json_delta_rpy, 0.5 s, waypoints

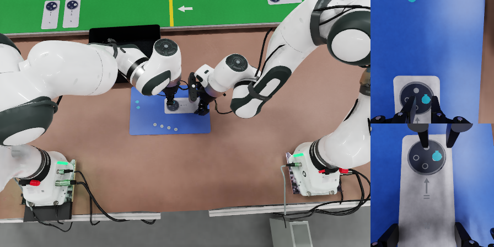R 257 -74 9, 0 34 -94, 100 1 0, 74. L 273 37 48, -3 2 -100, 100 -1 -3, 23. Camera -158 -8 1029, 31 -1 -95, -4 -100 0

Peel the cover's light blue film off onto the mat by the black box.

{"right": {"position": {"x": -0.8, "y": -3.3, "z": -0.4}, "rotation": {"roll": -0.6, "pitch": 0.1, "yaw": -0.1}, "grip": 0.67}, "left": {"position": {"x": -2.4, "y": -9.9, "z": -12.0}, "rotation": {"roll": -0.9, "pitch": -1.3, "yaw": 1.3}, "grip": 0.25}}
